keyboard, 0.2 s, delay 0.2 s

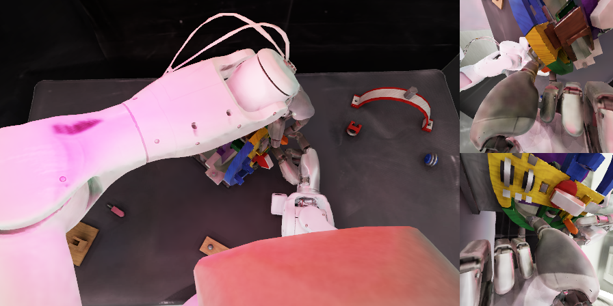R 109 711 321, -72 -5 69, -62 -41 -67, 12, tips -43 -84 195, -42 -103 195, -25 -78 97, -5 -81 91, 14 -87 81. L 108 619 281, -15 98 -15, 63 21 75, 21, tips -45 79 195, -44 108 194, -27 76 99, -5 79 94, 13 84 84. Camera 803, 0 93 37, 100 0 0

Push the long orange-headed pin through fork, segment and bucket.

R> x12 L> r3 z4
